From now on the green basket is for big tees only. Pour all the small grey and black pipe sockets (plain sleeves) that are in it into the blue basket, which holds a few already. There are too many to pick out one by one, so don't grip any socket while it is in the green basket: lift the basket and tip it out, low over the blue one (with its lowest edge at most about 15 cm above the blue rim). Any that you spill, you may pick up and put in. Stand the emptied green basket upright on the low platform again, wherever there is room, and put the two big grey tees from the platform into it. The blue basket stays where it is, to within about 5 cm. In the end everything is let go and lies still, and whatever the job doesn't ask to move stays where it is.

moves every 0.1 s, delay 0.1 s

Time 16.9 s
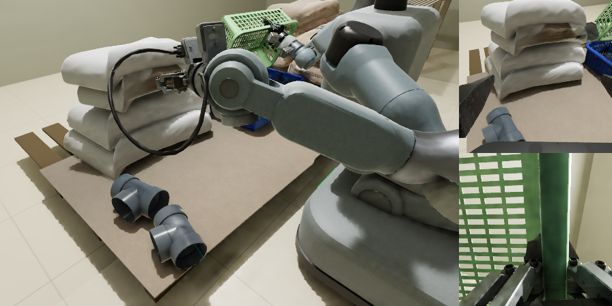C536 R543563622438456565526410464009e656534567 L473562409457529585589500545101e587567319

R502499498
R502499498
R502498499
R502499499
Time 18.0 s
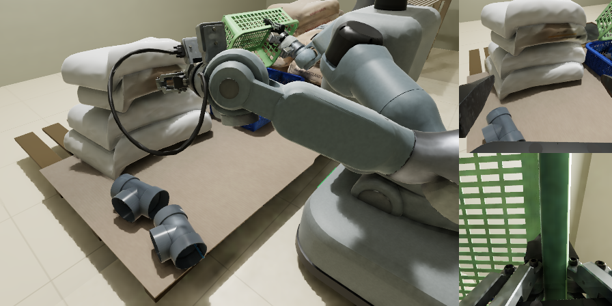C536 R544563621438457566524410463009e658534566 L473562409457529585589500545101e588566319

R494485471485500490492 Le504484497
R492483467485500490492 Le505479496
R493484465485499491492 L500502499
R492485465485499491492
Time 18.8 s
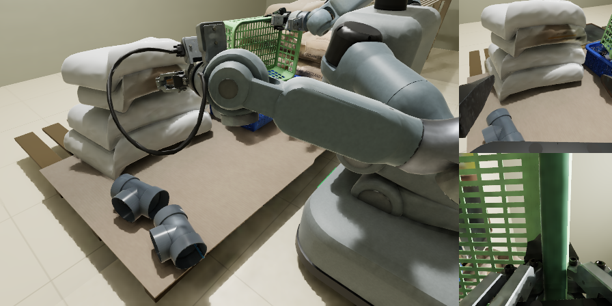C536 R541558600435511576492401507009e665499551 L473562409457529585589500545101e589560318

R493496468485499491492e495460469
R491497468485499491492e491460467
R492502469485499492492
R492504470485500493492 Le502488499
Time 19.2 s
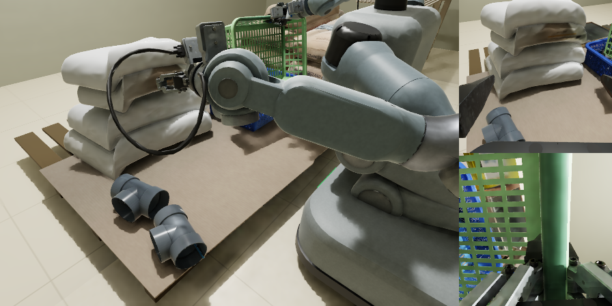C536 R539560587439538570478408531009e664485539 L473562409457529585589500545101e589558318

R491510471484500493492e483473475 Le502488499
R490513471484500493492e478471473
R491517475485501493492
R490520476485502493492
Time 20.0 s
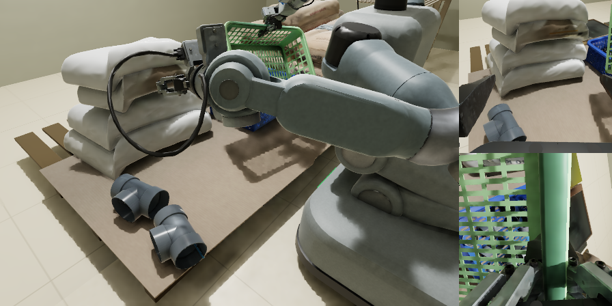C536 R534573567451573547466434567009e649471527 L473565407456532584589500546098e591554318

R491525483489502496492e472494493 L505530487493499495490
R490529483488503496492e465492490 L506533485492499495491
R491530484488504496492 L507534484492498495494
R492532484488505497492 L507533485492498495490
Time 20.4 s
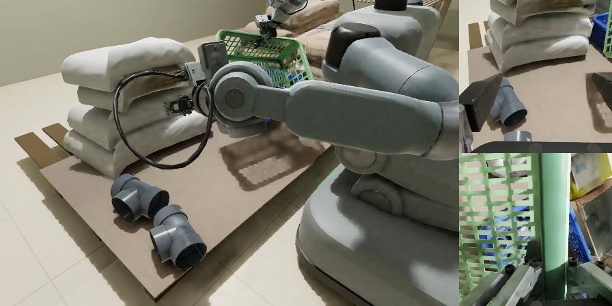C536 R530584560456582537466447578009e637470526 L475578401457544579588500548088e594550318

R489533482489504497492e466503501 L507533486492499495491
R489534482489504496492e464504499 L507532487492499495494
R494522490493503497492 L506522491495499496500
R494522490493504498492 L506522491495499496492
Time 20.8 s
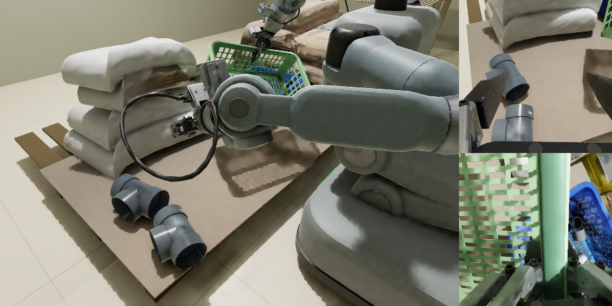C536 R526596554462589527469461587009e625472528 L477590395458555573587500550079e596546319

R491528484490505498492 L506529488493499496492e501501500
R490534481489505497492 L507533486492499495494e500502500
R493523487493504498492 L506520493496499496500
R494523487493504498492 L505521492496499496491
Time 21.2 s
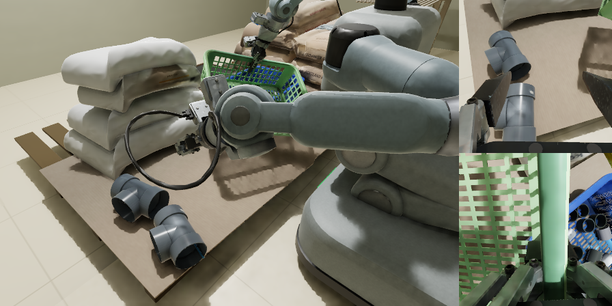C536 R523606550466592519475472593009e617477532 L479600390460564566586500552072e597545319

R493528484491506497492 L506528487493499496491
R492534481489506496492 L507533486492499495494
R493523487493504498492 L506522492495500496500e498502499
R494523487493504498492 L506523492496500496492e498505499
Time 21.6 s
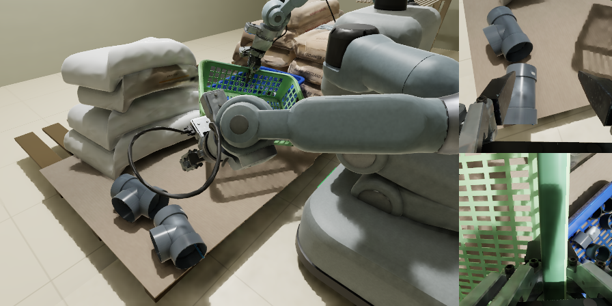C536 R520617545471595511481483597009e609483535 L481610385463571559585500553064e596543319

R493529484491505497492 L504528490495499497492
R493535481489506496492 L506533488494499496495
R495523487493504497492 L506522493496499497500
R495523488493504497492 L505523493497499497494
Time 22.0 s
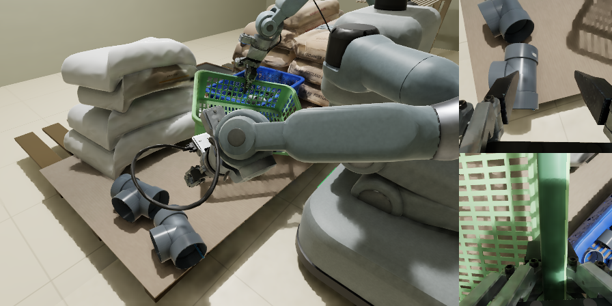C536 R518627540475597503488494599009e601491539 L483621381465577554584500554057e594544318

R494529485491506496492e485527513 L506530491496500497494
R495536482490506495492e483533515 L507535490495500496495
R496524486492504498492 L505523494497499497500e497507499
R496523489493503498492 L505523495497499498494e497509499
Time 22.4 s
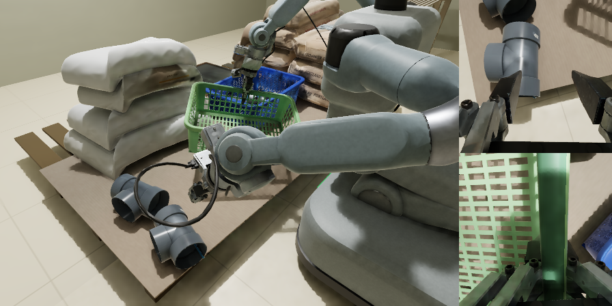C536 R516639536481598495495504600009e595500543 L484631377467581549583501555051e592544318

R495529486492504497492 L504529494497500498495
R495536485491505496492 L506535494497500497500
R497525487493503498492 L504524496
R497524490495502499492 L505524497
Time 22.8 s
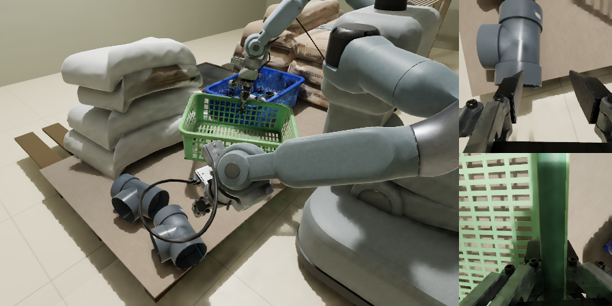C536 R515650533484598487501513599009e590510545 L486642374469584545583501556047e590547317

R496530489494502498492 L504530495499500499500
R497534488494503497492e490535508 L506533495498500498500
R498525490495502498492e495527507 L504524497
R497519492496502500492 L504520498500500499494
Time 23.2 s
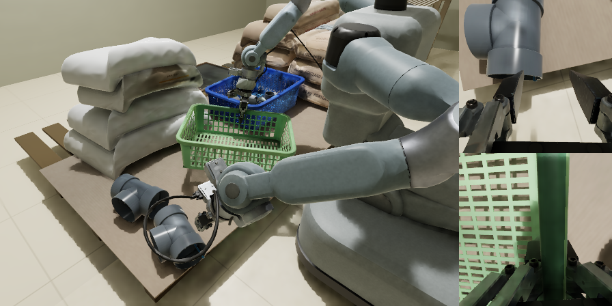C536 R514662531487597482505519598009e586520547 L487653372470585543583501556047e588549317

R498517494497501500492 L503519498500500499494
R499516494 L503518499
R499513493 L502514500
R498510494 L502512500
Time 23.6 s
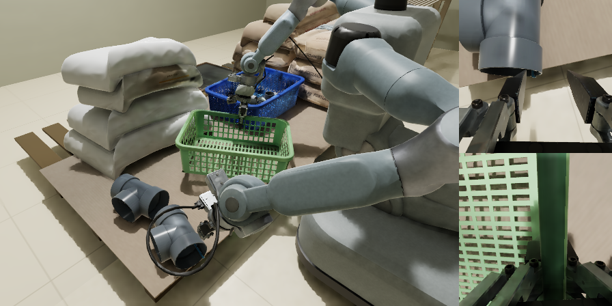C536 R514668530487597480506520598009e585526548 L487660371470585543583501556042e586551316

R499508494 L502510500
R499506494498501500492e501509503 L502508500
R499505494e502509504 L501507500
R499505494 L501506500
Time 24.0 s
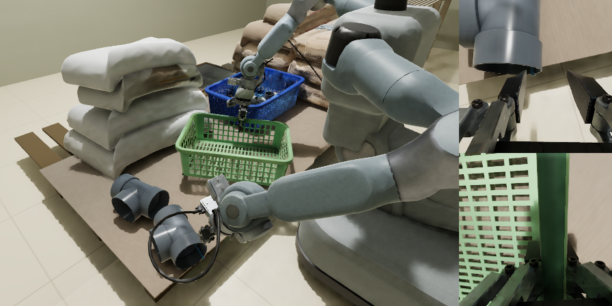C536 R514671530487597480506521598009e584529548 L488663371470585543583501556042e585553316

R499505495 L502506500
R500506495 L502506500
R500505494 L501505500
R501504494498500500533 L501503500
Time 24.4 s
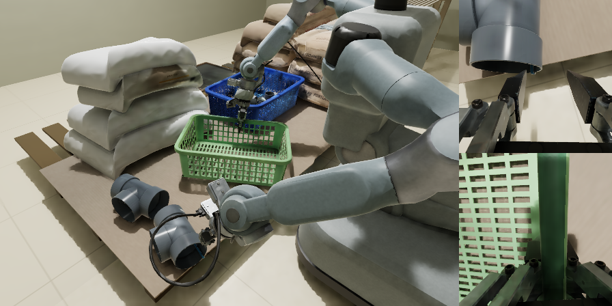C536 R513673530486597480507521598009e584531549 L488665370470585543583501556042e585554316

R502503494498500499533
R502501495498500499526
R500500495499500500509
R501501495
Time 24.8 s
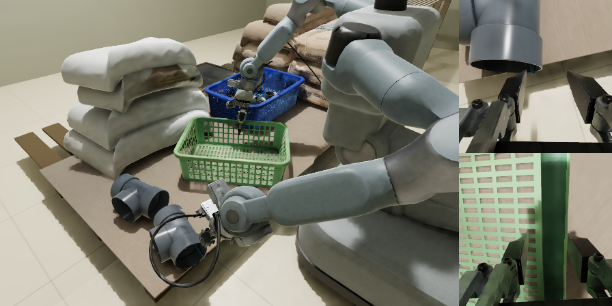C536 R513673530487597479507522597039e584532549 L488665370470585543583501556042e585554316

R501501496
R501500498
hold
hold
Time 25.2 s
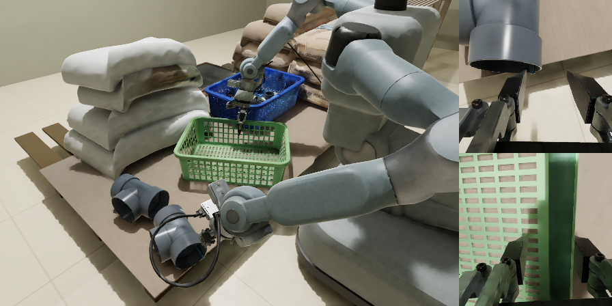C536 R513673529487597479507522597040e584531549 L488666371470585543583500556042e584554316

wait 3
R502486503 L498504501
R504471506 L497509502499501500500
R503464509 L497510503
R504464508 L496512504500502500500
R505464508 L495515504
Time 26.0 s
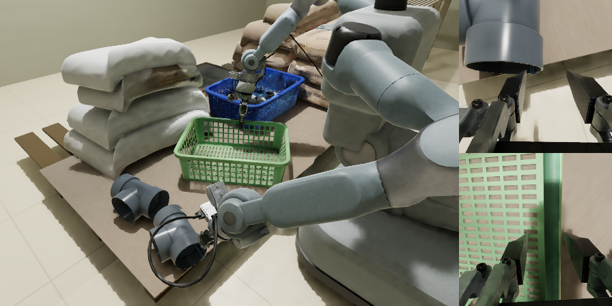C536 R515663531487597479507522597040e588524549 L487669371471586543584501555042e582555316

R504465509499500501505 L494516503500502500500
R505467513499501501511 L495515504501501500495
R507469518500501501510e513473496 L495513505501500500495
R507470520500501501506e510472493 L496513506
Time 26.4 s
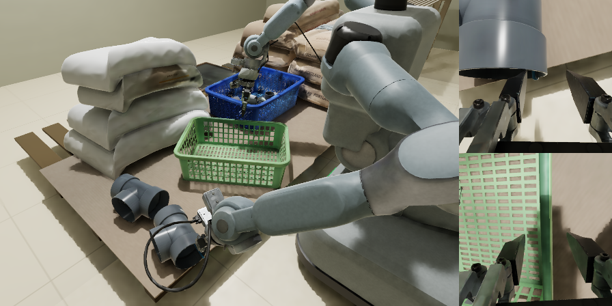C536 R518649535486596477507524597048e595514550 L485675373472585544585501553039e577559316

R509473525500502501512 L496512507
R510476527500503501511 L496512507
R511478529500503501507e511481495 L496511507
R510477527500503501512e507479491 L496510506
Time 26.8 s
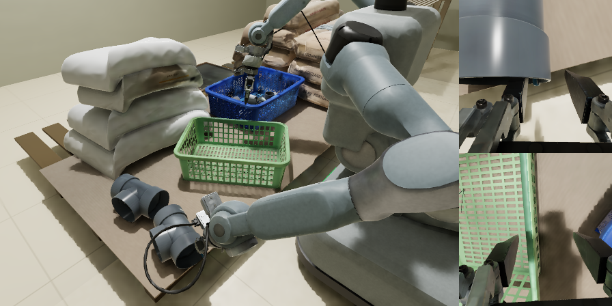C536 R521639544485596476510525596060e601506550 L484680375472585544585501553037e574562316

R510476531501503500511 L497510505
R509476530500503501508 L497509505
R504486520e504490495 L498505503500500500463
R500495508e496493493 L499502501500500500463
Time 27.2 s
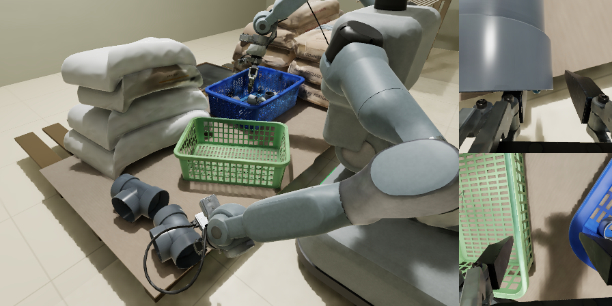C536 R525630553483596476513526596071e604500548 L482684377472585544585501553031e571565317

R499500502 L500500501500500500475
R499500502 L499499501500500500491
R499500502 L499499501500500500491
R499500502 L499499501500500500491
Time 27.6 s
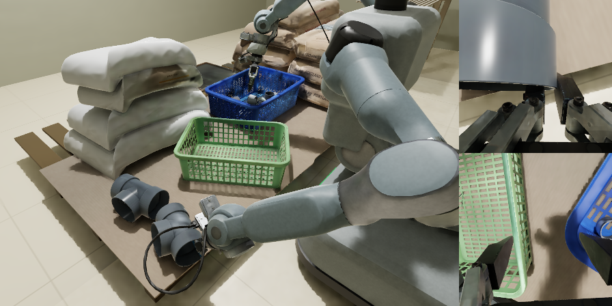C536 R525629554483596476513526596071e604498546 L483684377472585544585501553010e571565317

L499486501
L499472501
Re489494489 L498463504
Re487492487 L498460505
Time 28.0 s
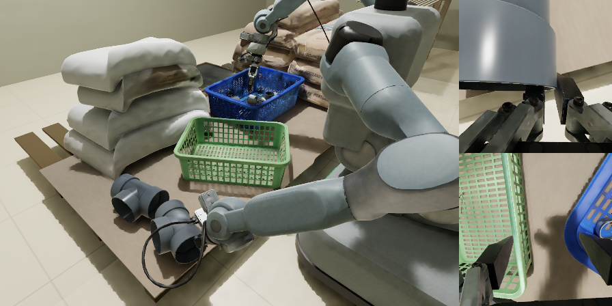C536 R525630554482596476513526596071e603498546 L483678377473586543585500553010e573562316

R501499502 L499464505
L499465506
L500468507
Re490495490 L499471507
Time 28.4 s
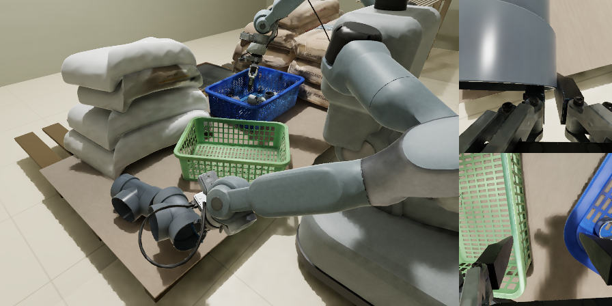C536 R525630555483596477513526596071e601497544 L483664378473586543585500553010e578557316

Re489494489 L499476506
L499486504
L499488503e499489499
L500487503e498487499
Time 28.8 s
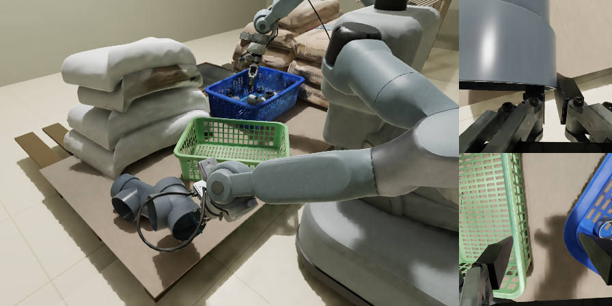C536 R525629555483596477513526596071e599496542 L483657380472586543585501553010e580554316

L499487503
L499489503
L499491503
Re495498495 L499492503
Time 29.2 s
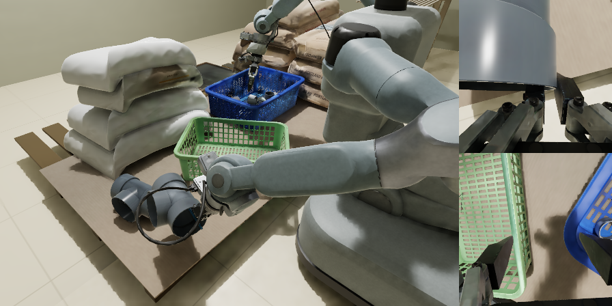C536 R525629555483596477513526596071e598495541 L484654380472586543585501553010e580550315

Re495498495 L500492503e498491499
L499492502e498490499
L499493502
L499494503
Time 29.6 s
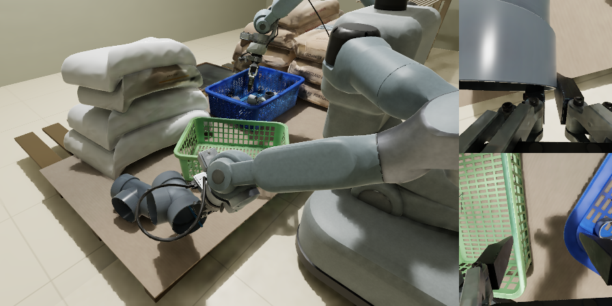C536 R525629555483596477513526596071e597495540 L484652380472586543585501553010e580548315

L499496502
L499497501500500500493
L499497501500500500493
L499497502501500501493
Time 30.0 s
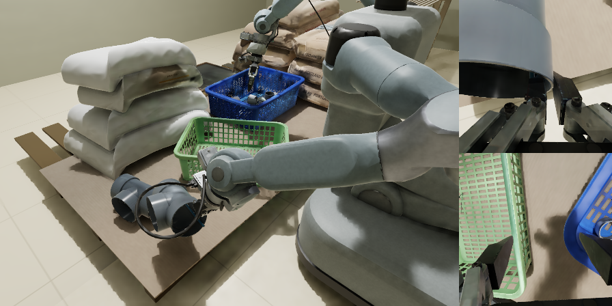C536 R525629555483596477513526596071e597495540 L484651380473586543585501553008e580547315

L499498502
hold
hold
hold
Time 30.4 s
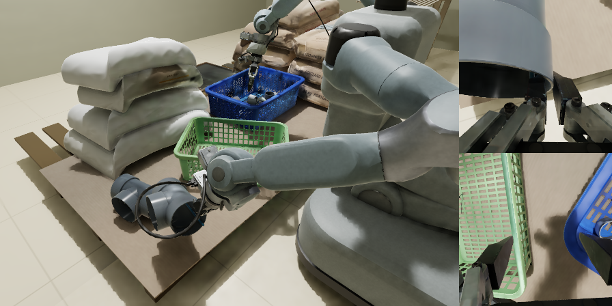C536 R525629555483596477513526596071e597495540 L484650381472586543585501553008e579547315

L497488516500507500493
L495477530500515500493
L492470540500519501493
L493470540499519501493
L497475537499517501493
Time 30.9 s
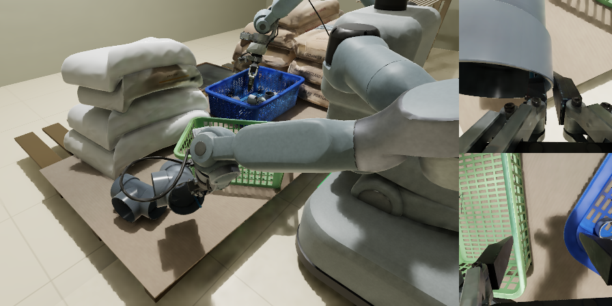C536 R525629555483596477513526596071e597495540 L482642393482586549594500535008e569545315

L499479533500514501493
L501483531500513500493
L499489519500508501493
L501491520500507501493
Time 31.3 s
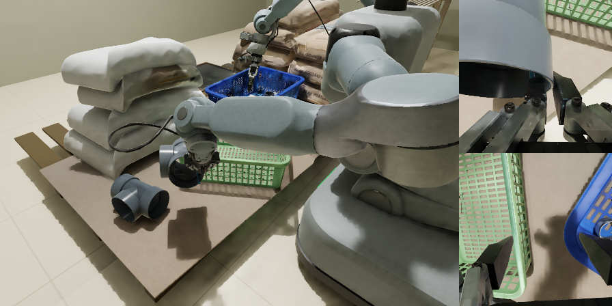C536 R525629555483596477513526596071e597495540 L482634407492585551599500515008e557545315

L505490526499509500493
L507486535500512500493
L504490522500508501493
L505493522500506501493
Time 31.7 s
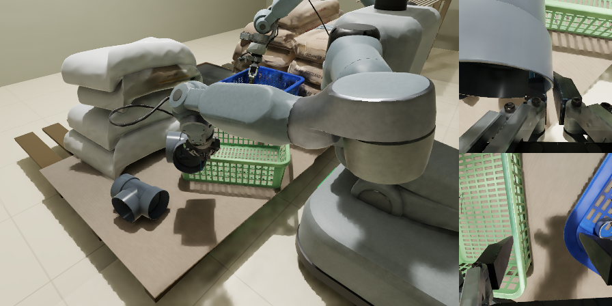C536 R525629555483596477513526596071e597495540 L484629418498585552600500503008e548545317

L509493528500507500493
L512491535500510500493
L508494522500506501493
L509496522500505501493
